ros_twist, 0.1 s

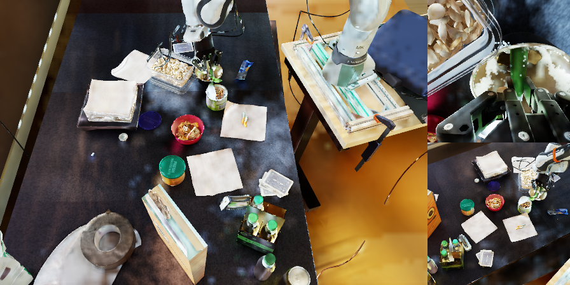R 516 -152 54, -6 38 -92, -99 -14 1, 18. Camera 811 755 1016, -18 -51 -84, -95 32 1

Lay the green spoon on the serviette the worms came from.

twist: {linear: {x: 0.003, y: 0.002, z: 0.112}, angular: {x: 0.00, y: 0.00, z: 0.00}}
gripper: {position: 0.000}
